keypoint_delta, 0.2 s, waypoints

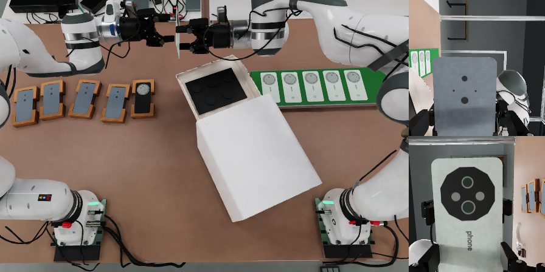R -98 651 593, -100 1 -3, 1 100 0, 73. L -119 645 631, 100 -1 2, -1 -100 0, 89. Camera 1047, -2 94 35, 100 2 0

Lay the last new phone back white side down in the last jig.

R493499507501507501498488500 L503499500501506500500497500
